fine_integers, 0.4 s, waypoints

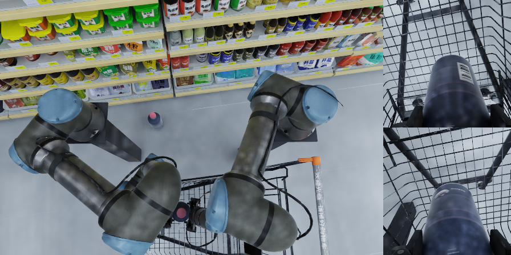R -358 13 -861, 4 35 -94, -99 16 2, 79. L -347 77 -856, -6 -26 -96, 99 -17 -1, 79. Camera -261 6 474, 23 -1 -97, -1 -100 1
-35777,1264,-86148,-18481,21866,3583,7892,-34665,7676,-85589,22573,19119,-3263,7945

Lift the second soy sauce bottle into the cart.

-35272,1759,-88648,-18180,21922,3521,7880,-34670,7176,-87589,22608,18844,-3612,7821
